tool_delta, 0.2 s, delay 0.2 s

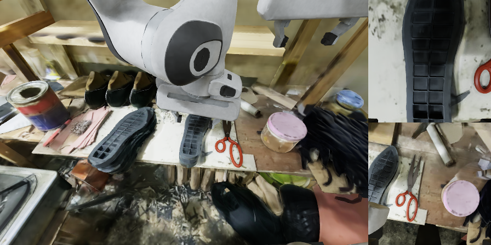R 218 109 304, 1 100 2, 100 -1 8, 78. L 30 317 296, -6 100 -7, 98 4 -21, 77. Camera 437, 0 74 68, 100 0 0

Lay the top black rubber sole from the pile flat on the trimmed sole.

L498500496500500500501
